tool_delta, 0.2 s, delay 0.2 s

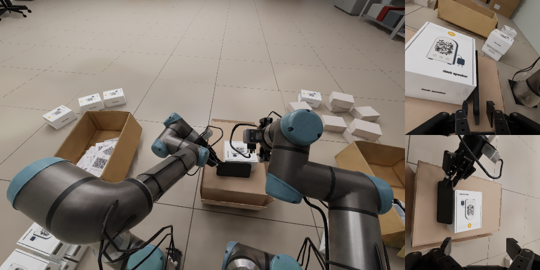R 220 502 442, 4 82 58, 4 -58 81, 87. L 88 715 488, 70 66 -29, -5 -36 -93, 34. Camera 948, 1 72 69, 100 -1 0

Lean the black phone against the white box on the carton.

R500500500500500500501 L523512415500500500538
